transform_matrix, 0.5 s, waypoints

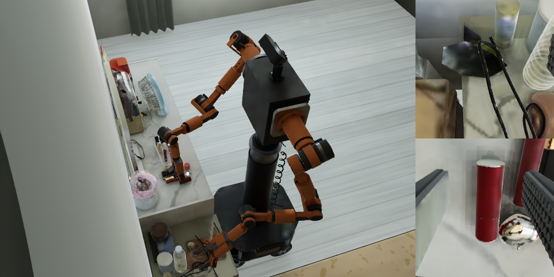R 429 -82 57, -5 -1 -100, 18 -98 0, 46. L 464 401 64, 73 3 -68, 1 -100 -3, 72. Base. Camera 648 1169 1839, -19 -63 -76, -96 29 0
right matrix: 0.983 0.175 -0.052 0.429 0.175 -0.985 -0.013 -0.082 -0.054 0.004 -0.999 0.057; gripper: 0.046
left matrix: 0.683 0.011 0.730 0.464 -0.015 -0.999 0.030 0.401 0.730 -0.031 -0.683 0.064; gripper: 0.072
base: 0.000 0.000 0.000

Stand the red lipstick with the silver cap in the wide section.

right matrix: 0.983 0.176 -0.051 0.428 0.176 -0.984 -0.012 -0.086 -0.053 0.003 -0.999 0.050; gripper: 0.031
left matrix: 0.683 0.012 0.730 0.464 -0.014 -0.999 0.029 0.401 0.730 -0.030 -0.683 0.064
